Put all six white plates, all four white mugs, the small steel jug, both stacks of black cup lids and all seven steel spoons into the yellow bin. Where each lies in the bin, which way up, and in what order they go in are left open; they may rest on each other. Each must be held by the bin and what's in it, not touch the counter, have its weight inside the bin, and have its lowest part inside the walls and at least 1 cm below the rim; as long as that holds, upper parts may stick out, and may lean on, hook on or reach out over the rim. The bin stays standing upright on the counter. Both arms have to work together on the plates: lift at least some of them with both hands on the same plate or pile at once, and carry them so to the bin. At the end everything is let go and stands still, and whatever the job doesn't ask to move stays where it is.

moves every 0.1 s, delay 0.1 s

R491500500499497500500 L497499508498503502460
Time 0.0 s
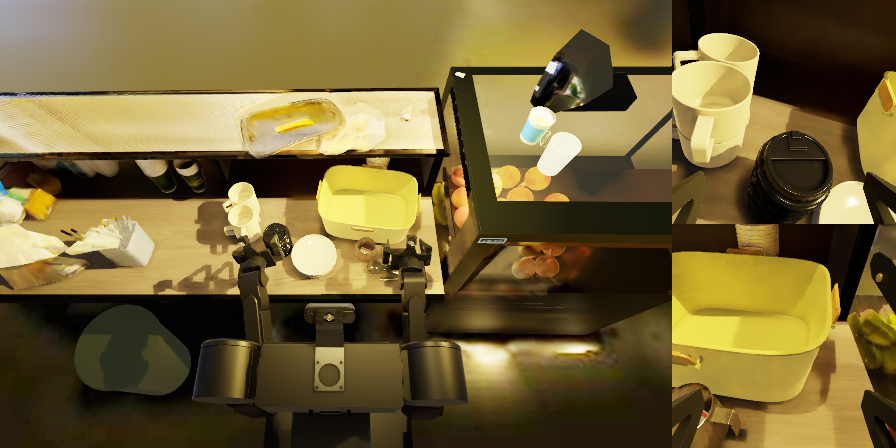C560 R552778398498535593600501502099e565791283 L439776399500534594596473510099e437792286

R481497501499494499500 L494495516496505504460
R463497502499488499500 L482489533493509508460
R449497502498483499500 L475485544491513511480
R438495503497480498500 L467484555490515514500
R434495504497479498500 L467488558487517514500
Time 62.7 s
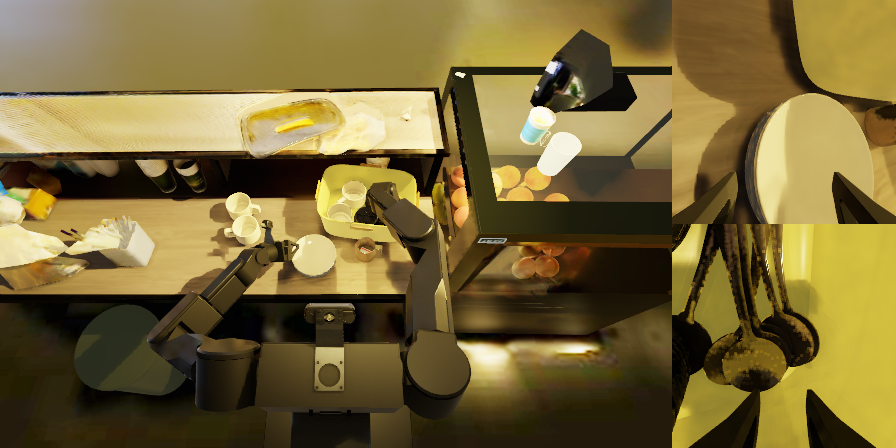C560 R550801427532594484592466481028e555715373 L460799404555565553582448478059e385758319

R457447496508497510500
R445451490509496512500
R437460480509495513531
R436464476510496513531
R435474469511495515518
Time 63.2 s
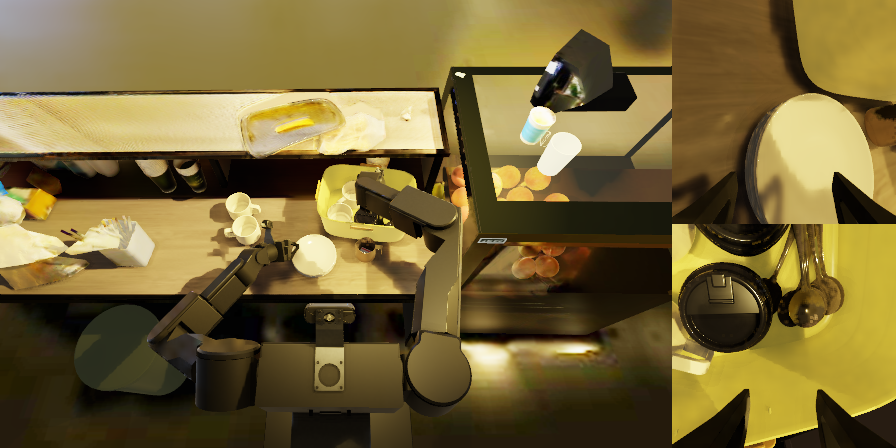C560 R530780424518598500595483476049e563703373 L460799404555565553582448478059e385758319

R435482467512494515500
R438503461512493518500
R441522457513493519500
R454534458516497520500
R465535465520500522500
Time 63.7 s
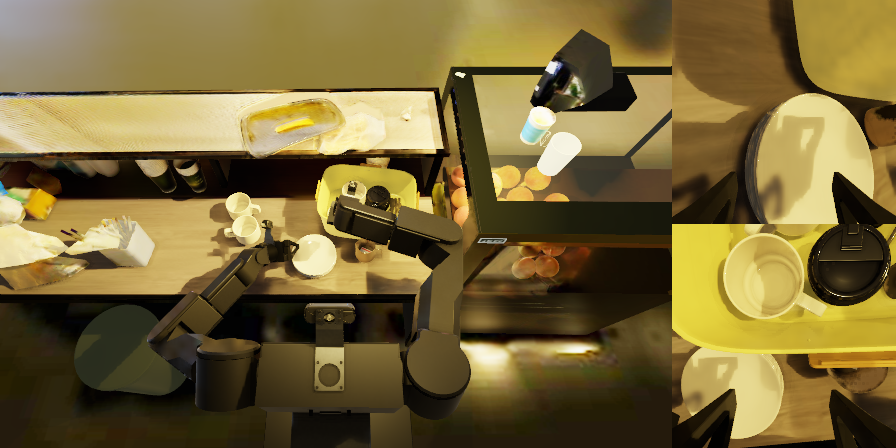C560 R501779411489593535596518481058e569727365 L460799404555565553582448478059e385758319

R477536463521505521500
R487535463522511518500
R490531466517511515500
R491528469513510513500
R489519483508505508500e488540453
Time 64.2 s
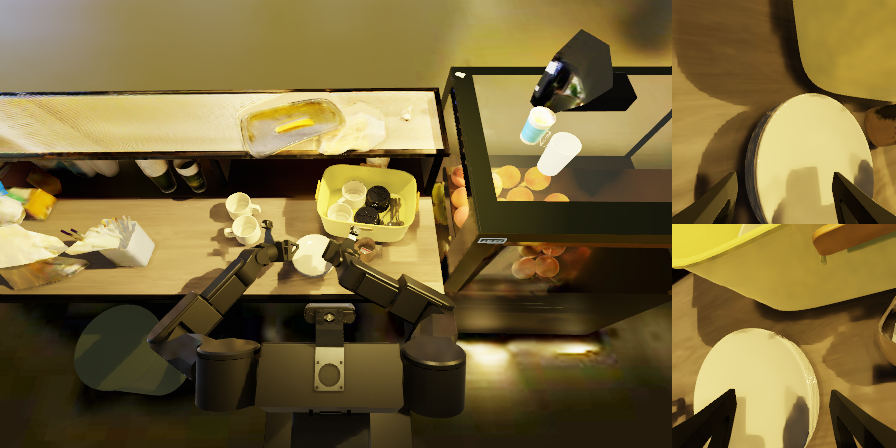C560 R498795398478570568586547480058e572768341 L460799404555565553582448478059e385758319

R492517490501502505500e490522472
R495509498
R498505501
R497503500
R496503500
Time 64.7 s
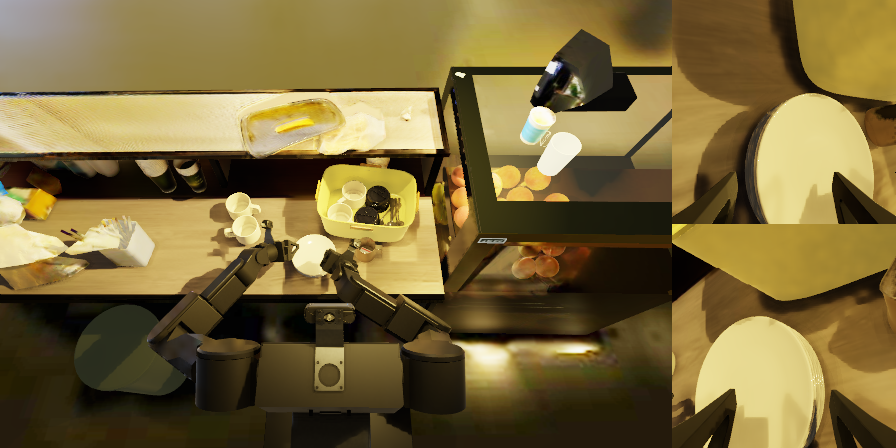C560 R496799395476564573582553480058e569777329 L460799404555565553582448478059e385758319

R496503500
R496503499
R497502499
R499502499
hold
hold
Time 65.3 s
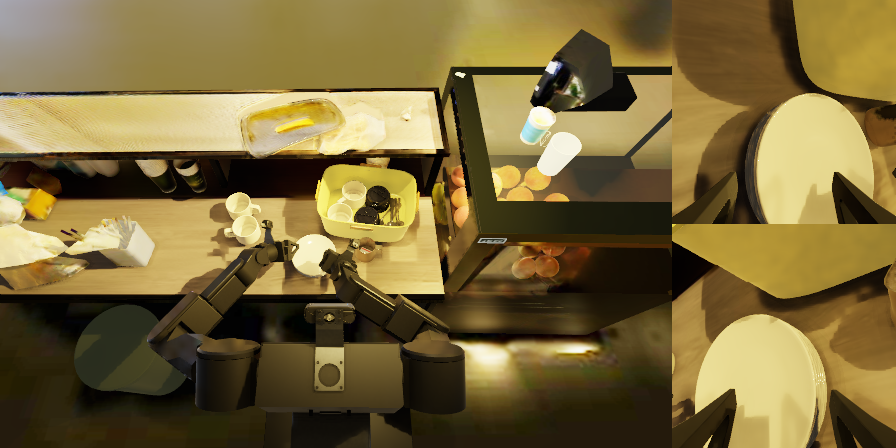C560 R495799395476565573582553480058e569778329 L460799404555565553582448478059e385758320

hold
R499506503501500500500 L501506503500500499500
R500512507502501500500 L503512506501499499500
R502523509501502499500 L504523509501498499500
R501528510502503499500 L506529507501498499500
R501527507501503499500 L504530504
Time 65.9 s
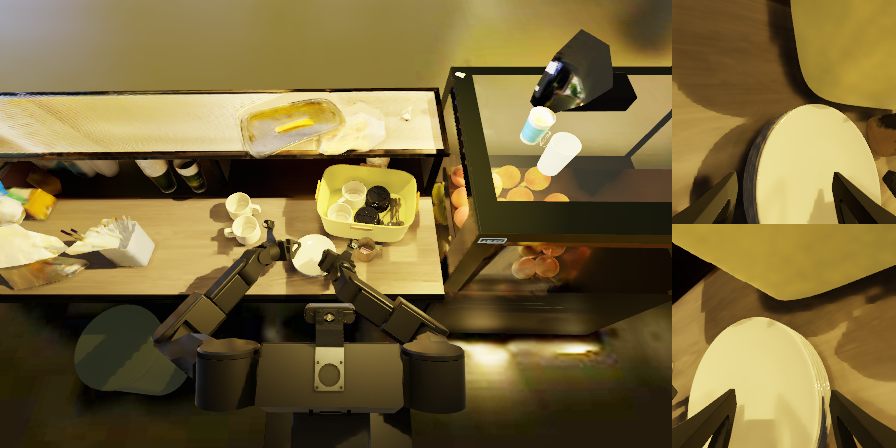C560 R494805399476560576581555481058e567779327 L462803408555560557581447478059e388760320

R499524504 L504528499498500500500
R498516504 L504519499
R496510504 L504516498
R494504503 L508510496
R492501503 L510506495
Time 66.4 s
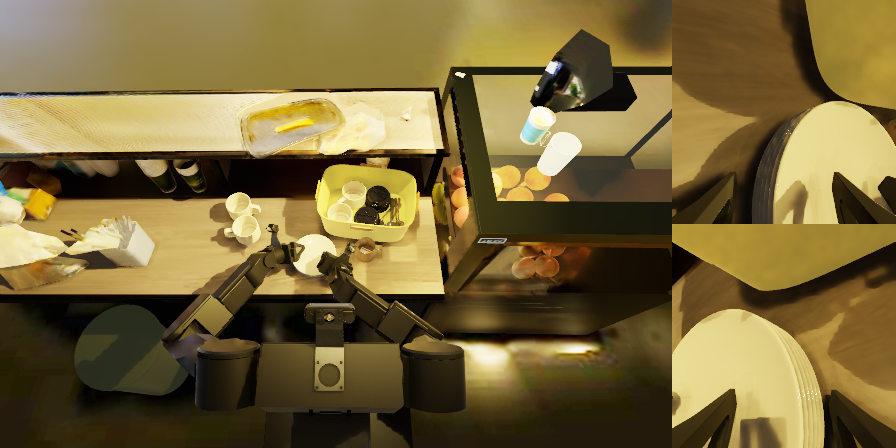C560 R492813400478562576581555479058e564781325 L465811408555561557581446478059e392764321

R492499503 L511504495
R491498504 L511502495
R491498504 L511502495
R490499504 L512501494
R491499505 L512500495e506506497
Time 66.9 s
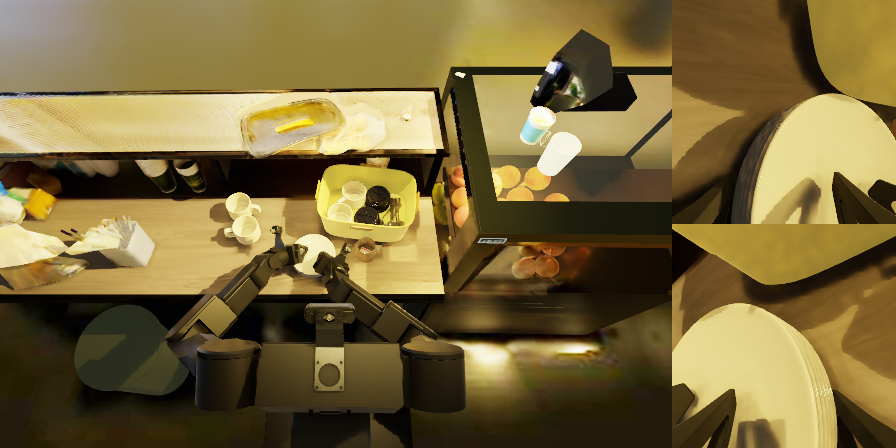C560 R489813401479561576581555478059e561781326 L466812408553562557583447481059e394765321

R491499504 L514500494e506507498
R492497503 L514496495500501497500
R493495502 L514494495501502498500
R493492502 L514490495501503498500
R493488502 L514487495501503498500
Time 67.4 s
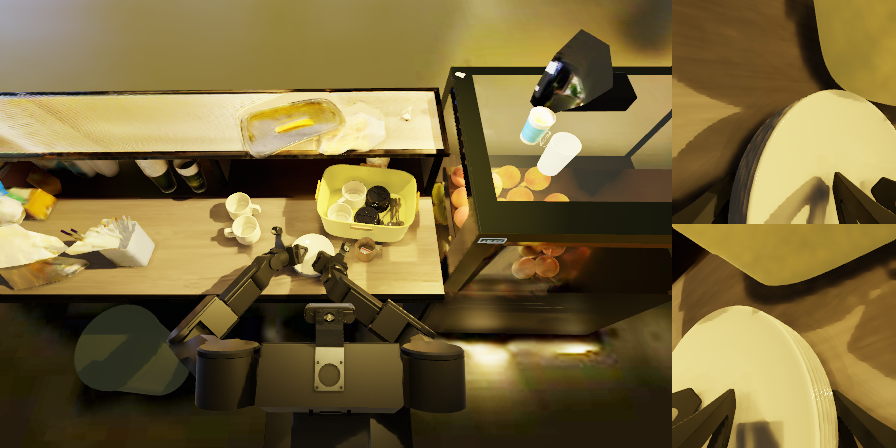C560 R489813401480562576581554477059e560781326 L466813407552563558584448482060e395766321

R492483502 L514482496501503497500
R493480502 L514477497502503497500
R491476502503497501500 L512475498502503497500
R489471504504497502500 L511473499503503497500
R489473505505497502500e497497506 L510477499503503497500
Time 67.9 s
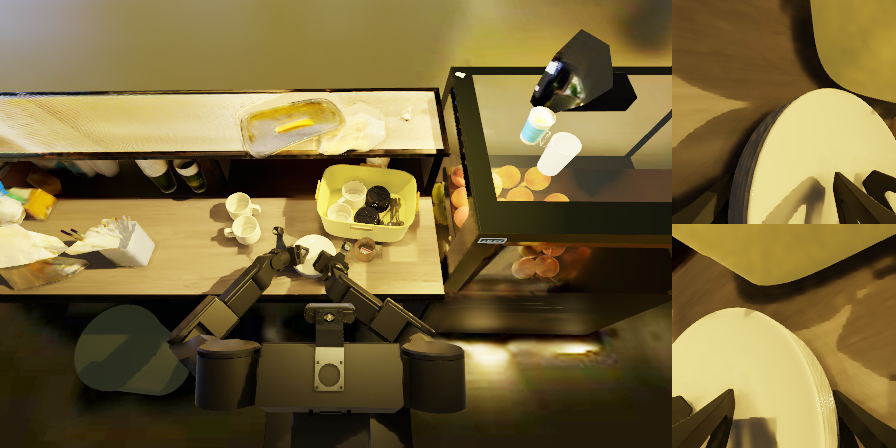C560 R490812400483565574582551474060e559781327 L468811406551565557584448484060e395766320

R488477505505496503500 L509481499503504498500
R487481503504497504500 L508484499503503498500
R487482502504497503500 L507485500503503498500
R486482501503497503500 L507486499503503498500
R486482501503497504500 L507486499503503498500
R486482502504496504500 L507486499502503498500
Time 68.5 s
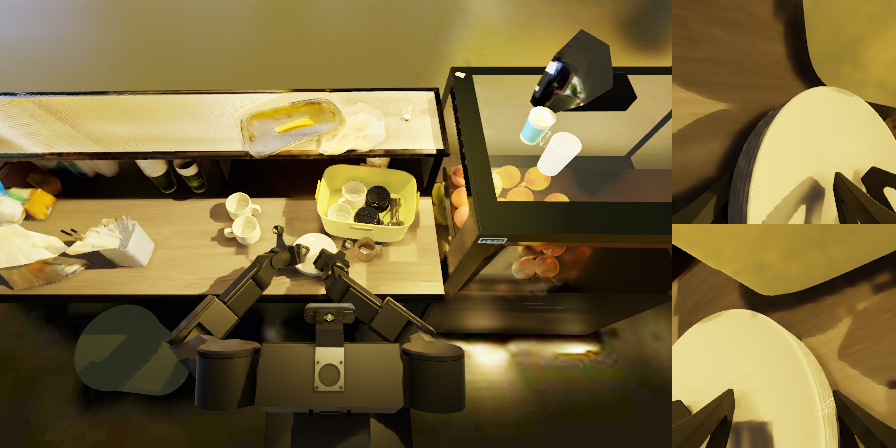C560 R491810401484565575583550475060e559780328 L468809406552564557583448483060e395766320

R486482502504497503500 L506487499502503498500
R487483502503497503500 L507486499503503498500
R486483501503497503500 L507486499502503498500
R488477501503497503500 L509482498502503498500
R490472500503497504500 L511476498503503498500
R491463499504496504500 L511466496503503499500
